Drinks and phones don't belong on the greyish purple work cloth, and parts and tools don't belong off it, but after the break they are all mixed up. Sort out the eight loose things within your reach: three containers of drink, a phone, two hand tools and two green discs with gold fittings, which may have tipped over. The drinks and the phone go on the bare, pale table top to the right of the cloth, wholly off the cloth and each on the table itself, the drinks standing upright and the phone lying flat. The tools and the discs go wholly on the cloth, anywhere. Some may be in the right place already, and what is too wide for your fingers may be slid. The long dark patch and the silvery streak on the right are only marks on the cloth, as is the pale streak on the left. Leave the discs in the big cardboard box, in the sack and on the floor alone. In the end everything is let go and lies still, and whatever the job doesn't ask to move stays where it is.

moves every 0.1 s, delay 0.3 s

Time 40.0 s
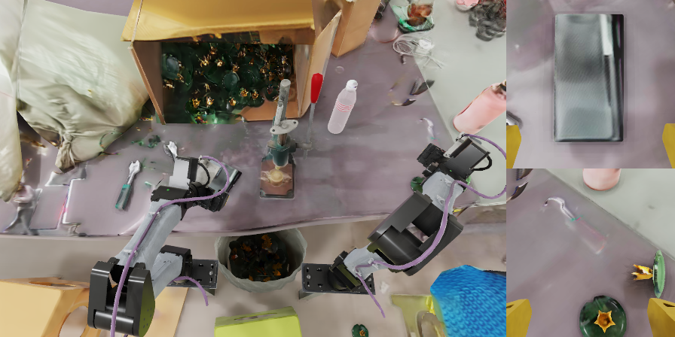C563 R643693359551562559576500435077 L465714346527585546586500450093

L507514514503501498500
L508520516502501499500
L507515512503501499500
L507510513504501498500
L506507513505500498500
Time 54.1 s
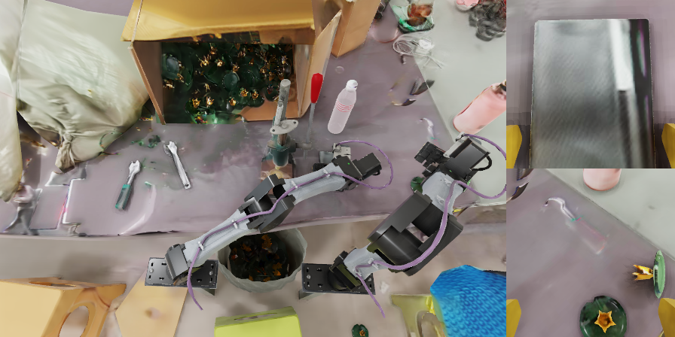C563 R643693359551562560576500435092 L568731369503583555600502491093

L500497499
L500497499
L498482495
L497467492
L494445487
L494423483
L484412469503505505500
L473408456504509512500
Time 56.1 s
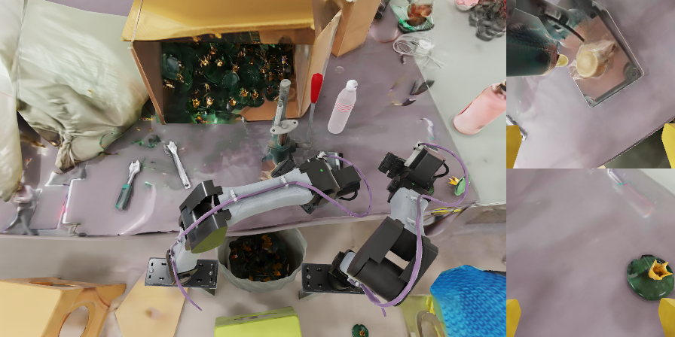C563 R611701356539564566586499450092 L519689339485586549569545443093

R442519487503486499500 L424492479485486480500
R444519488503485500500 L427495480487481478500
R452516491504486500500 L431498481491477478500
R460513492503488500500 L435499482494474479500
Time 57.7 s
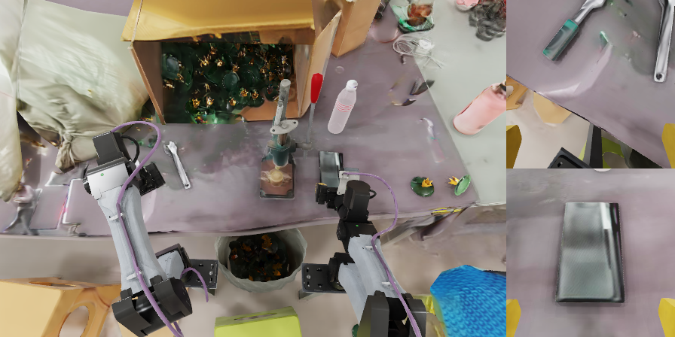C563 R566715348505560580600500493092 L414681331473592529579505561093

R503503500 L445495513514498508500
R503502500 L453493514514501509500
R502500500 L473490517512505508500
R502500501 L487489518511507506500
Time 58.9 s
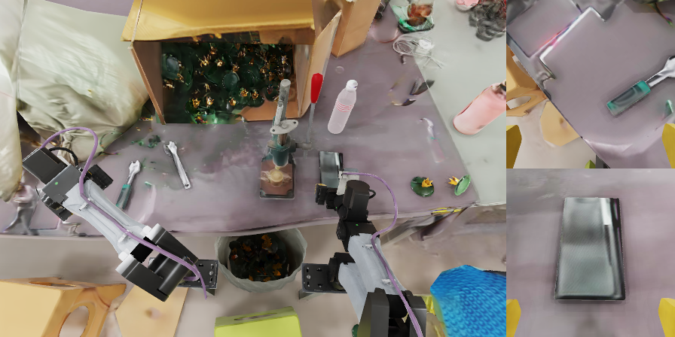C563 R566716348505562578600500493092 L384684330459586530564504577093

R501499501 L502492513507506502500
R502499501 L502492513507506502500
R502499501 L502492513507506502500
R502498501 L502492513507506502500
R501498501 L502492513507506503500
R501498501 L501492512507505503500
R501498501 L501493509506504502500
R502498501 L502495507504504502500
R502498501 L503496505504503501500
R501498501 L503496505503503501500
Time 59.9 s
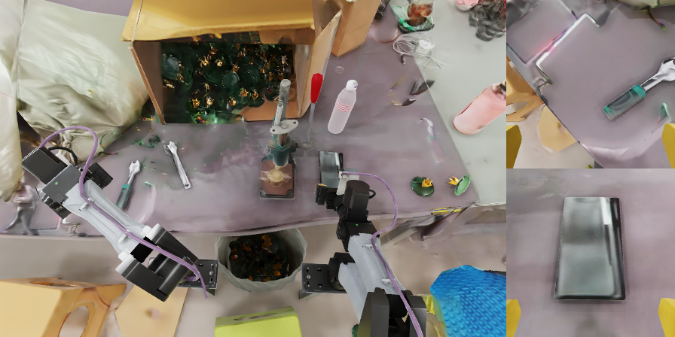C563 R566716348505562578600500493092 L384683332459585534566502575093

R501498501 L503496505503503501500
R501498501 L502496504503502501500
R501498501 L502496504503502501500
R501498501 L503496504503502501500
R501498501 L503496504503502501500
R502498501 L503496504503502501500
R502498501 L503496504503502501500
R501498501 L503496504503502501500
R501498501 L502496504503502501500
R501498501 L502496503503502502500
R501498501 L501497501
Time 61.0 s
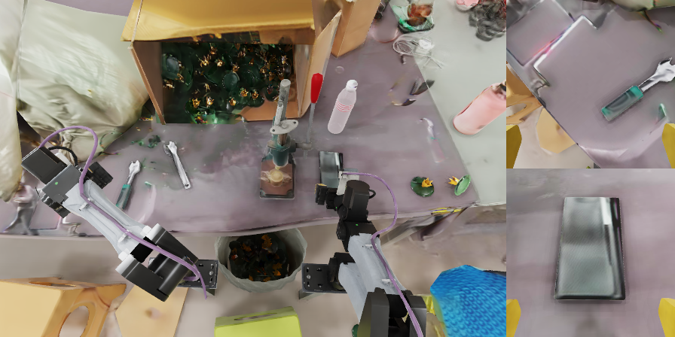C563 R566716348505562578600500493092 L384683333460585535567501574093

R501498501 L502498501
R501498501
L502502500
L502502499
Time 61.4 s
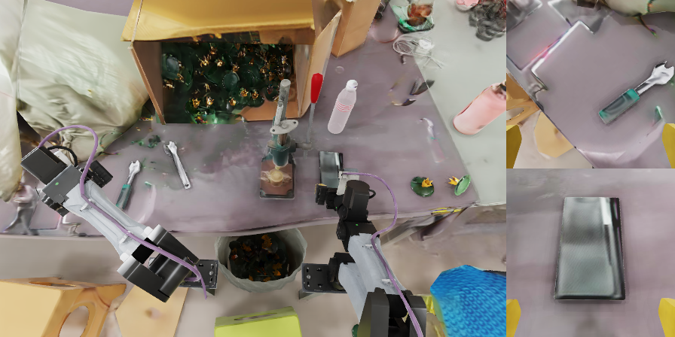C563 R566716348506562578600500493092 L384681334459583537568500574093

L502502499
L502502499
L502502499
L502502499
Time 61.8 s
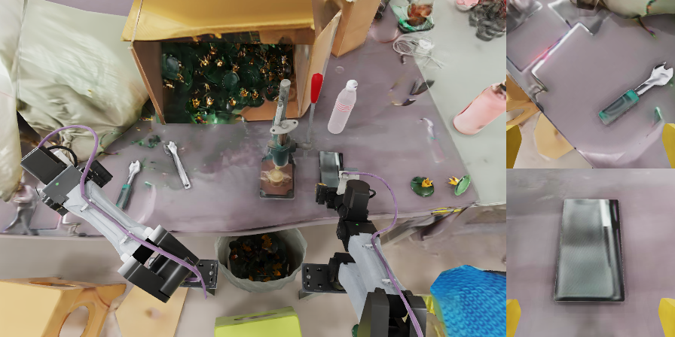C563 R566715349506561579600500493092 L384681334459583537568500574093

L502502499
R501508508 L502502499
R501514514500501500500 L502501499
R501516520
R501506517504502500500
R501496519508502500500
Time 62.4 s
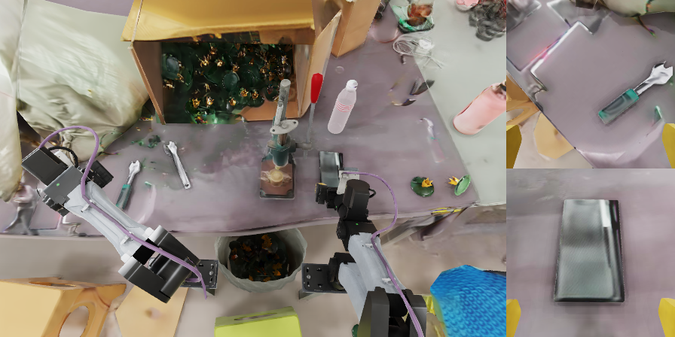C563 R567718349506563577600500492092 L385682334459583538568500573093

R501493519509501500500
R499500517506501500500
R499500515506500500500
R499497515506500500500
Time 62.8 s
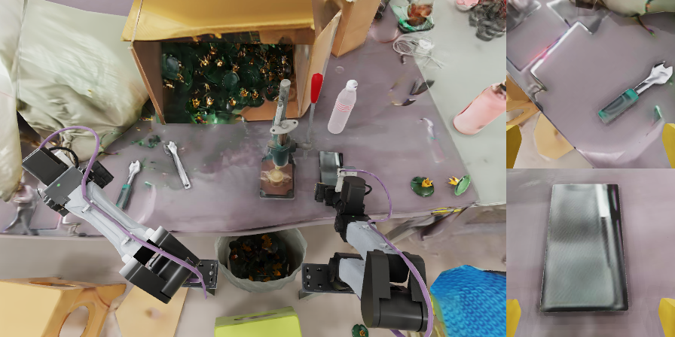C563 R568723353508565575599500490092 L385682334459583538568500573093

R498496515506500500500
R498497514506500500500
R498499512505500500500
R497498509504499500500
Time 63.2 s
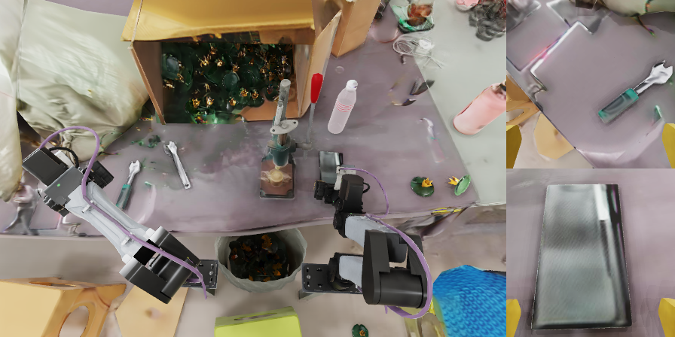C563 R568725355508565576599500489092 L385682334459583538568500573093

R496496507504499500500
R496495506504499500500
R496496504503499500500
R497498503
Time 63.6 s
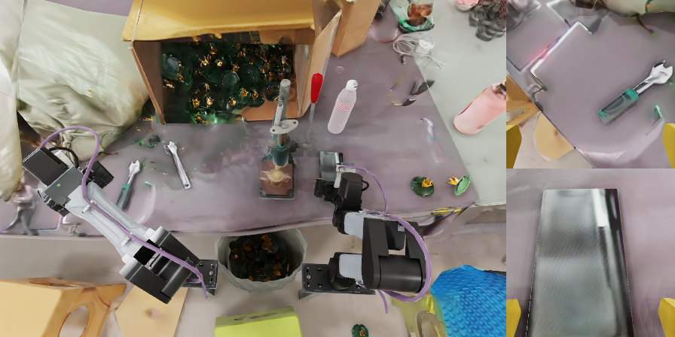C563 R569726357509564577599500488092 L385682334459583538568500573093

R497498503
R497499502
R496499502
R496499502
R497499502
R497499502
R496499502
R496499502
R496499502
R496499502
R496504503
R497509504
R498511504
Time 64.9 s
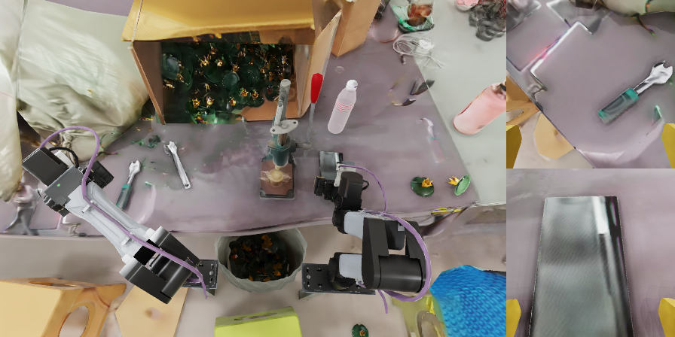C563 R568725358509563577599500488092 L385682334459583538568500573093

R498509503
R498506503503499500500
R498506502
R498508501
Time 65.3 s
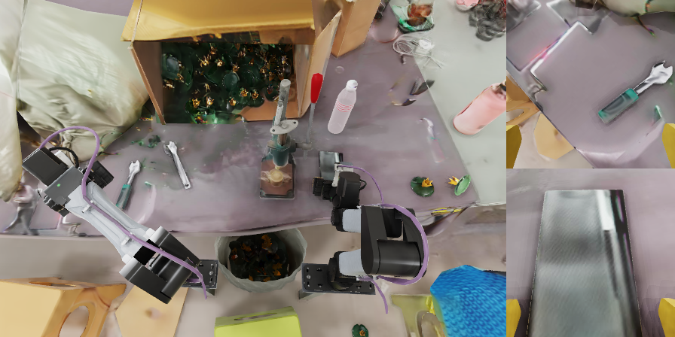C563 R568729360509563577599500489092 L385682334459583538568500573093

R498508499
R498506498
R498503496
R498503495
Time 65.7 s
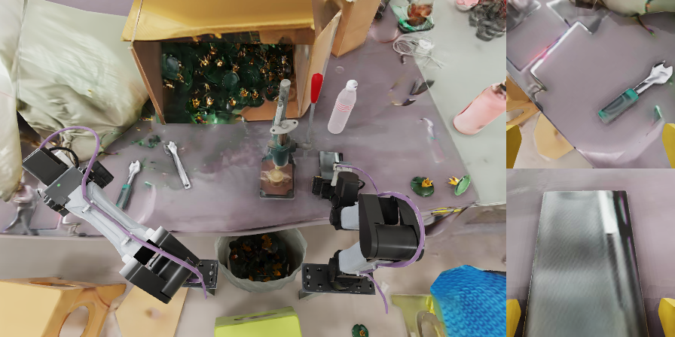C563 R568731361509562578599500489092 L385682334459583538568500573093

R498504494
R498505494
R498505494
R498505493
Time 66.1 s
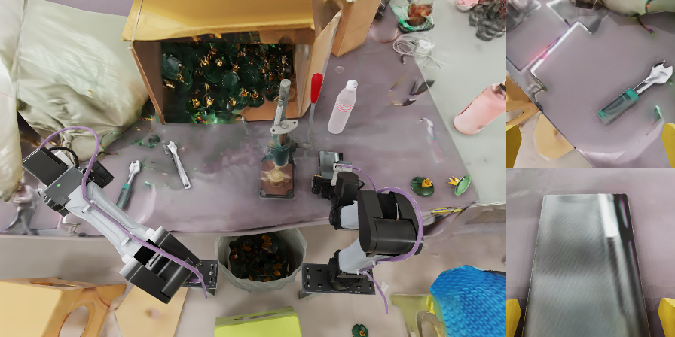C563 R568730362509561579599500489092 L385682334459583538568500573093

R498505493
R498506493
R498506493
R498506493
R498506493
R498506493
R498506493
R498505493
R499504495
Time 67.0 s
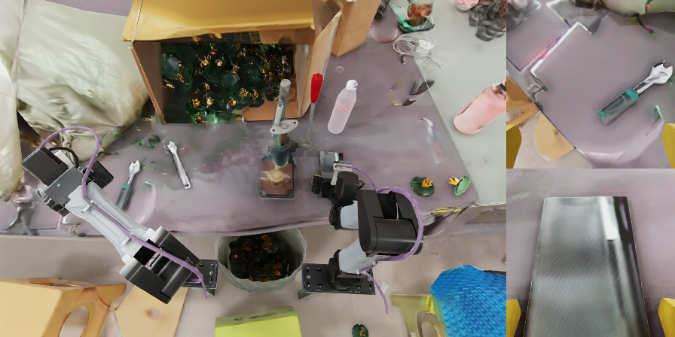C563 R568730362508560579599500489092 L385682334459583538568500573093

R500503496
R500503496
R500503496
R500503496
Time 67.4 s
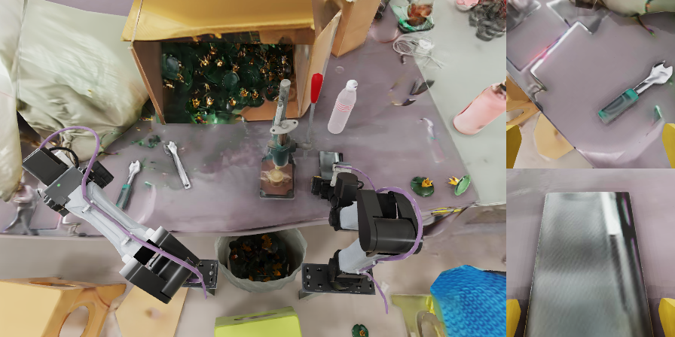C563 R567731362508560579599500490092 L385682334459583538568500573093

R500503496
R500503496
R500503496
R500503497
R500503497
R500503497
R500503497
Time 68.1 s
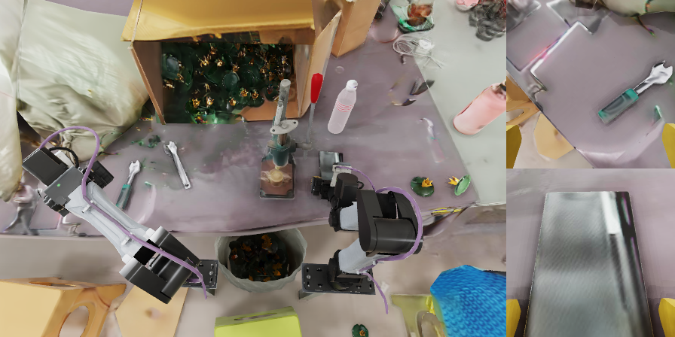C563 R567731361508560579599500490092 L385682334459583538568500573093

R500502497498500500460
R500501497498500500460
R500501497498500500460
R500501497498500500460
R500501497498500500460
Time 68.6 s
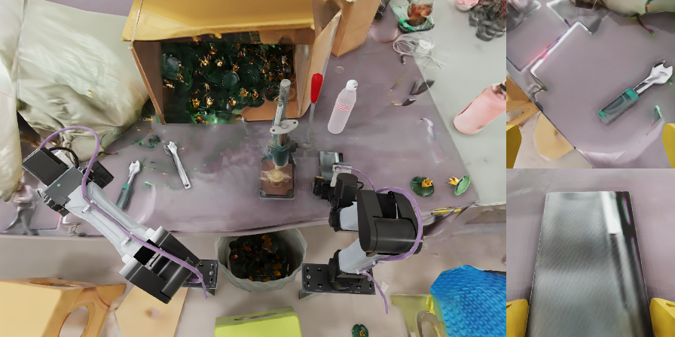C563 R567731361508560579599501490080 L385682334459583538568500573093

R500502497
R500501497
R500501497
R500502497
R500502498
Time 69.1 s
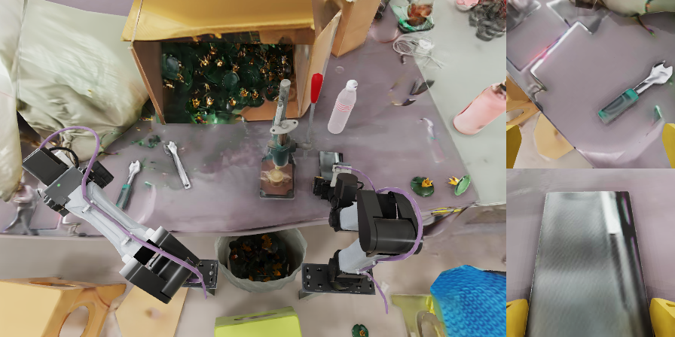C563 R567731361508560579599501489080 L385682334459583538568500573093

R500502498
R500502498
R500502498
R500502498
R500501498
R500484502501500500490
R500466506504500500490
R502449508505501499490
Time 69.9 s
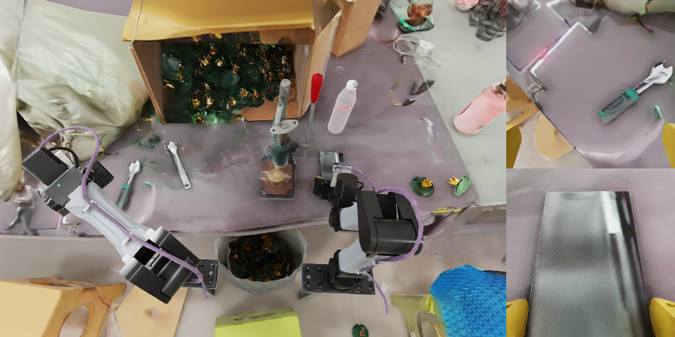C563 R567731361508560579599501489080 L385682334459583538568500573093

R504434513506501499490
R526430519506508499490
R549434519504515499490
R570451516502521499490
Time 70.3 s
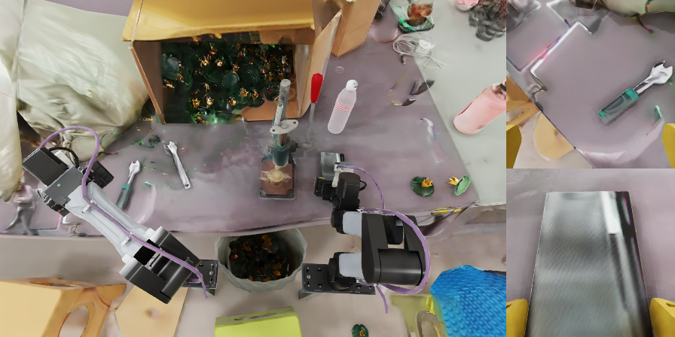C563 R567722359508561579599501489080 L385682334459583538568500573093

R577462514501522499490
R577466517502520499490
R579466521504519498490
R581465524506516497490
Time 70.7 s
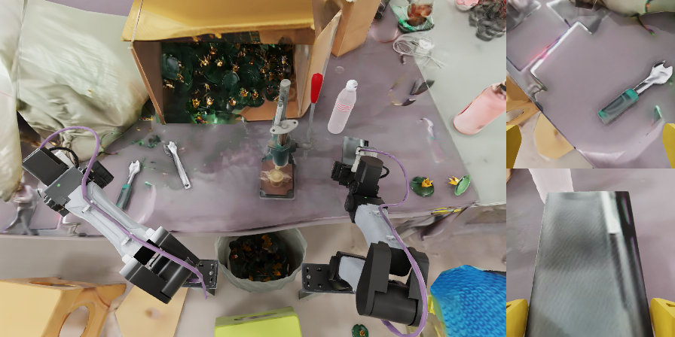C563 R586707362525561575595501468080 L385682334459583538568500573093

R583463525508515495490
R584463526508512495490
R584463527508510494490
R585464526508508494490
